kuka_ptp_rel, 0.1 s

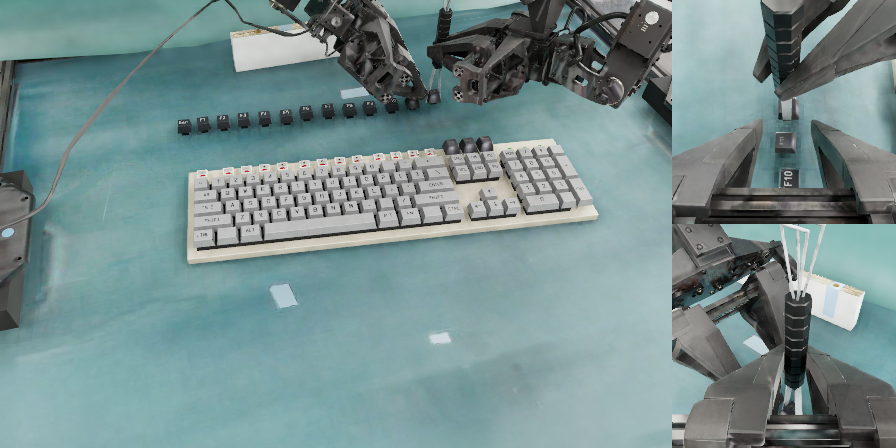R joints 1 23 56 56 -75 -9, 154 -105 94, 77 62 -13, 63 -78 0, 11. L joints 22 33 11 93 -20 -75, 153 -81 43, -6 -75 -66, -100 7 0, 31. Camera -447 179 487, 65 -17 -74, -24 -97 1

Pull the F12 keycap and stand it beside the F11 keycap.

R: GRIP(0.0)
L: PTP_REL {A1 -0.29, A2 1.11, A3 -1.21, A4 -0.01, A5 0.22, A6 -0.23}
L: GRIP(32.2)
